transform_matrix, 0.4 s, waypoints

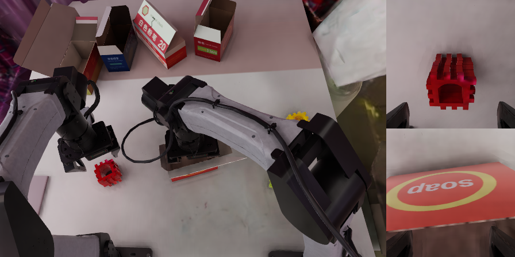R 240 38 67, -3 -2 -100, 17 -99 1, 66. L 219 260 89, -11 -1 -99, 47 -88 -4, 74. Camera 2 -6 722, 42 7 -90, 3 -100 -6
right matrix: 0.985 0.172 -0.030 0.240 0.171 -0.985 -0.015 0.038 -0.033 0.010 -0.999 0.067; gripper: 0.066
left matrix: 0.877 0.467 -0.111 0.219 0.468 -0.883 -0.013 0.260 -0.104 -0.040 -0.994 0.089; gripper: 0.074

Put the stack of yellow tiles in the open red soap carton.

right matrix: 0.982 0.178 -0.058 0.232 0.175 -0.983 -0.053 0.027 -0.067 0.042 -0.997 0.101
left matrix: 0.877 0.467 -0.110 0.220 0.468 -0.883 -0.013 0.260 -0.104 -0.040 -0.994 0.089
